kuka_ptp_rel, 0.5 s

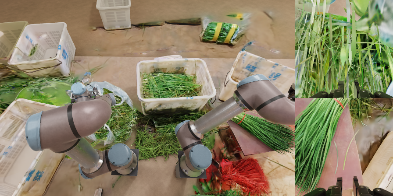R joints 21 -48 58 -99 -90 21, 400 -879 550, 0 0 -100, 100 0 0, 20. L joints 110 -84 134 -157 -87 111, 394 509 458, 26 14 -96, 97 -2 26, 19. Camera -174 49 1438, 54 3 -84, 3 -100 -1

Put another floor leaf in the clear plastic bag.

R: GRIP(19.6)
L: PTP_REL {A1 3.95, A2 -2.07, A3 0.34, A4 3.92, A5 -0.36, A6 -7.98}
L: GRIP(19.6)
